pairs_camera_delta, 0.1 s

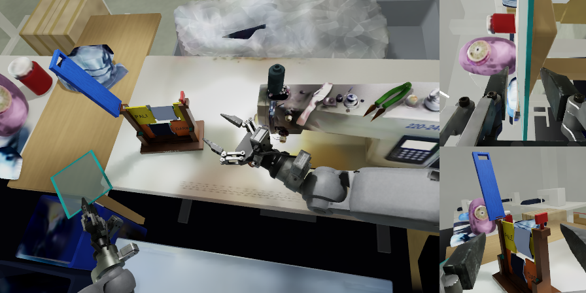R -14 -47 731, -83 -49 27, 55 -78 30, 78. L -440 183 972, -51 -73 46, 16 44 88, 33. Camera 870, -16 -44 -88

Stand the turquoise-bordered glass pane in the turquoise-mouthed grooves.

R: position x=+0 y=+0 z=+0 rotation rx=+0.0 ry=+0.1 rz=-0.1 | L: rotation rx=+0.1 ry=+0.0 rz=+0.0 grip=-5
